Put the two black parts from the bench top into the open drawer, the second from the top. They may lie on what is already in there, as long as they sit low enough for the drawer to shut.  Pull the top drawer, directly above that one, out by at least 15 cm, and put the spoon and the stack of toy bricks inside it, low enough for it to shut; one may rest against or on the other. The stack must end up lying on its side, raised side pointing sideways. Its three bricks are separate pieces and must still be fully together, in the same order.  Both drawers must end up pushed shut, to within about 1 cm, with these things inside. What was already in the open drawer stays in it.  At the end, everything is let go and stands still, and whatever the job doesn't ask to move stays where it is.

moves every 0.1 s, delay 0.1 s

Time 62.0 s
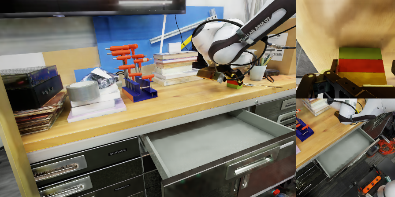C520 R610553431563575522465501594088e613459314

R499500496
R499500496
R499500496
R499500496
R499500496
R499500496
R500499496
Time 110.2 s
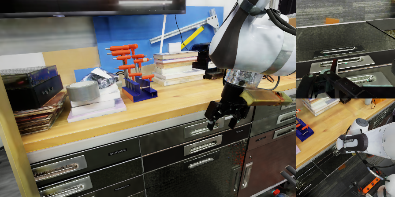C520 R561574361480598509405483474087e587435268

R502499503
R500499502
R499499502
R499499501
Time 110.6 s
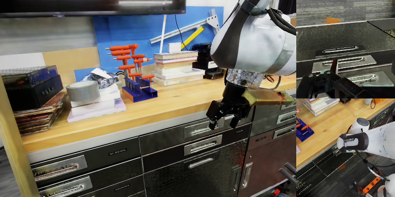C520 R562574362480598509405483474087e587435268

R499499502
R499499501
R499499502
R499499501
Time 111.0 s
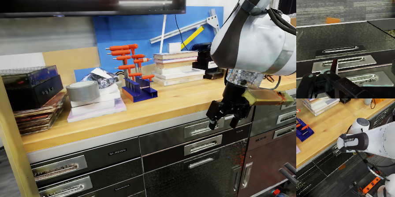C520 R562574362480598509405483474087e587435268

R499499502
R499499502
R499499502
R499499502
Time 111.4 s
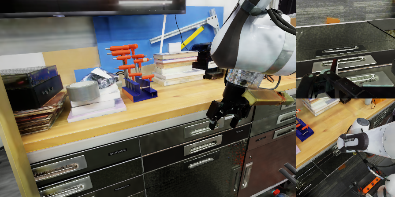C520 R562574362480598509405483474087e587435268

R499499502
R499499502
R499499502
R499499502
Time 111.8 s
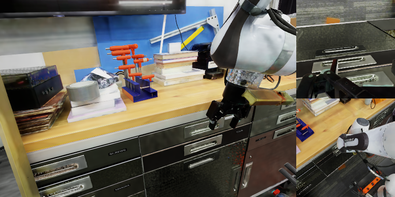C520 R562574362480598509405483474087e587435268

done
